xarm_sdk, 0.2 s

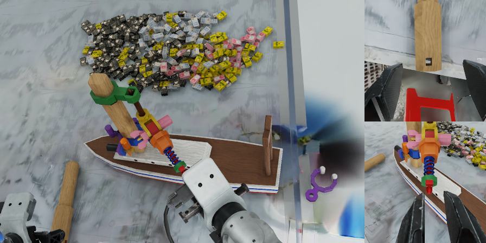R 252 -61 170, 70 62 -35, 67 -74 2, 17. L 164 245 59, 44 6 -90, 13 -99 0, 59. Camera 0 -198 717, 53 25 -81, 14 -97 -21
right.set_servo_cartesian([251.6, -61.0, 170.4, 177.3, -69.6, 44.6])
right.set_gripper_position(179)
left.set_servo_cartesian([164.1, 244.7, 58.6, 179.9, -26.1, 7.5])
left.set_gripper_position(612)

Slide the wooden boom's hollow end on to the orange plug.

right.set_servo_cartesian([251.7, -61.1, 170.2, 177.2, -69.6, 44.7])
right.set_gripper_position(181)
left.set_servo_cartesian([160.4, 247.3, 56.8, 180.5, -25.9, 7.6])
left.set_gripper_position(619)
